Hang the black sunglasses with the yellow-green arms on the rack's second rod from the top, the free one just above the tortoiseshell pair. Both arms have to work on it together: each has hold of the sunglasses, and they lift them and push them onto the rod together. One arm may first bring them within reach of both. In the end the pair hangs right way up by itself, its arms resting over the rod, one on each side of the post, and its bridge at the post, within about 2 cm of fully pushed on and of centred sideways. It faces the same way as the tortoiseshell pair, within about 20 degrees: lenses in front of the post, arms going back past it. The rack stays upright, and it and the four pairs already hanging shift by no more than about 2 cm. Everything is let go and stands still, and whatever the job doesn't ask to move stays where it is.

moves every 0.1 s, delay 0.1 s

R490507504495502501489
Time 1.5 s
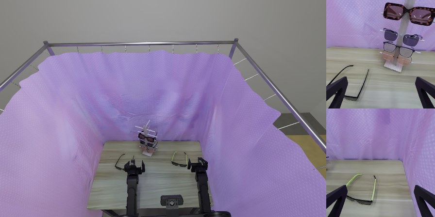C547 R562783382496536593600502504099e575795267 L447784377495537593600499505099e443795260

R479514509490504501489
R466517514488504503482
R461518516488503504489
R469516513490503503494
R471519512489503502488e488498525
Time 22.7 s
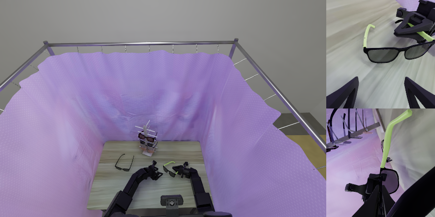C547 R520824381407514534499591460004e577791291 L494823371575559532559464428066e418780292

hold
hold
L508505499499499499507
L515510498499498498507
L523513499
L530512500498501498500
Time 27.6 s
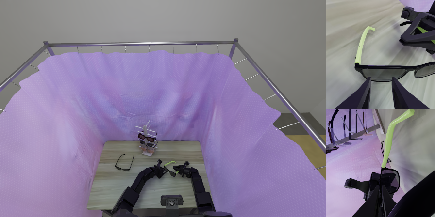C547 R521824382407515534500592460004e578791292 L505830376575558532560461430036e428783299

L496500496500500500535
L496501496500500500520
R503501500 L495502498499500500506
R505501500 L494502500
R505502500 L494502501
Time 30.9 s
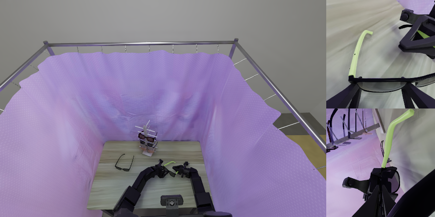C547 R520824381407515534500592460004e578791292 L508831377576557532559461430055e430782301

L498500500500500500495
L498501501500500500495
L498500501500500500506
hold
hold
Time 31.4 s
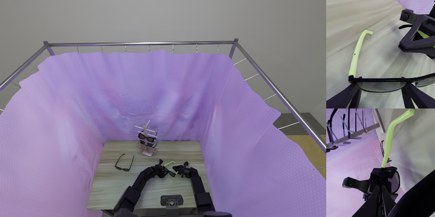C547 R520824381407515534500592460004e578791292 L508831377576557532559461430055e430782301

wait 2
R500500499500500500540
R500500500500500500540
R500500501500501500537
R500500501500501500517
R500500501500500500505
hold
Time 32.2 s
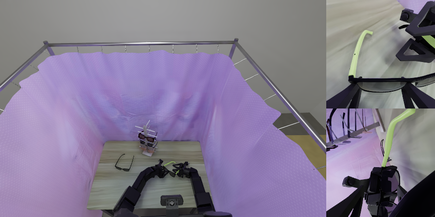C547 R520824381407515533500592460049e578791292 L508831377576557532559461430055e430783301

R500501500
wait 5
R505501496501502501525 L500500501501497503500
R509501491501503501525 L501499502502495505500
R512503484501507501514 L506493499503495506500
R514501481502511501500 L509493498503494507500
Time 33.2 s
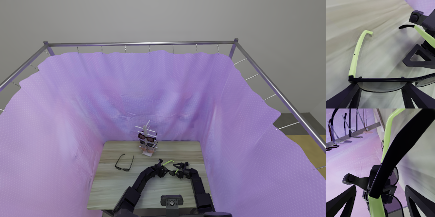C547 R521824379408513536498592461072e578792289 L506832379569562537566466433055e430783300

R513498481502512500500 L512491498504495505500
R510494484502513499500 L515490498503496504500
R506490487502512500500 L517490498503496504500
R503490488502510500500 L517491497503497503500
R503493492502508500500 L517494495501499501500
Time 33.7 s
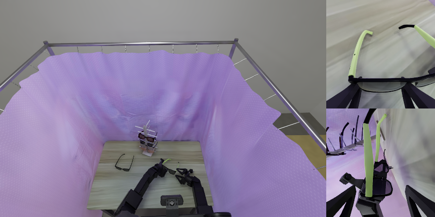C547 R527825371418515555491592462073e577795272 L504830381555569548578479441055e432785296

R504494494502507500500 L515496495501499502500
R504496494501507500500 L514497495502498503500
R504496493500507500500 L516496494502498502500
R504497494500506500500 L517496493501500501500
R505496495501507500500 L517495495501499503500
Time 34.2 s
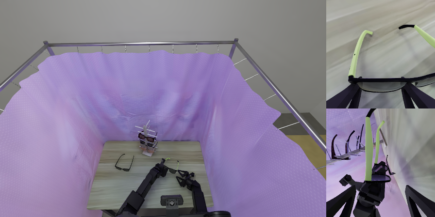C547 R529825368425515565487592464073e573795263 L505829382546571553583487445055e435787295

R506497496501508500500 L515495496502496505500
R503497496500505501500 L519495494
R502498497 L518497492
R503496500 L512499494
R502497500 L510499495
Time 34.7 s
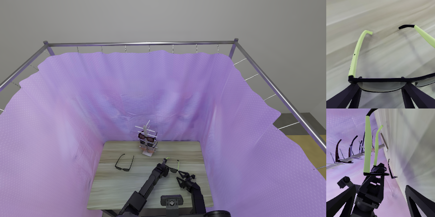C547 R530824367430515569484592465073e571795259 L506828382540572556586492449055e438788295

R502497500 L510499495
R502497500 L510499495
L510499495
L507499497
L503499499
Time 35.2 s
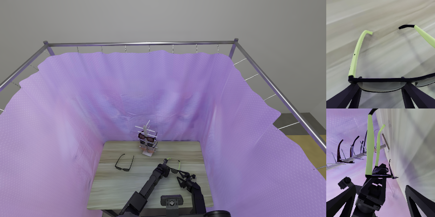C547 R530824367430514570484592465073e571795259 L508828381541572556585491448055e439788295

hold
hold
R496500505501499499493
R492501510501499499493
R492501509500499500495
R490502510
